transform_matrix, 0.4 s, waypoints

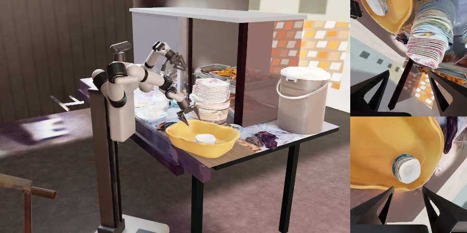R 440 -69 170, 47 13 -87, 85 19 49, 67. L 278 256 374, 78 2 -63, -34 85 -40, 89. Camera 913 -1656 799, -32 88 -34, 94 34 0
right matrix: -0.228 0.853 0.469 0.440 0.973 0.190 0.128 -0.069 0.020 0.486 -0.874 0.170; gripper: 0.067
left matrix: -0.528 -0.341 0.778 0.278 -0.523 0.852 0.019 0.256 -0.669 -0.397 -0.628 0.374; gripper: 0.089

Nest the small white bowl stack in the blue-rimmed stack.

right matrix: -0.218 0.852 0.477 0.437 0.976 0.187 0.114 -0.072 0.008 0.490 -0.872 0.208; gripper: 0.090
left matrix: -0.527 -0.342 0.778 0.278 -0.523 0.852 0.020 0.256 -0.670 -0.396 -0.628 0.374
